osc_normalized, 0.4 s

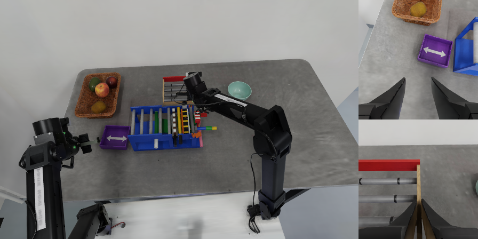R 501 -92 165, 79 -3 -61, -4 -100 0, 6. L 233 349 226, 58 8 -81, 15 -99 2, 35. Camera -134 23 865, 57 -4 -82, -8 -100 -1

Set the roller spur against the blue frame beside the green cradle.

[0.002, 0.000, -0.050, 0.000, 0.000, 0.000, 1.00, 0.000, 0.000, 0.000, 0.000, 0.000, 0.000, 0.21]
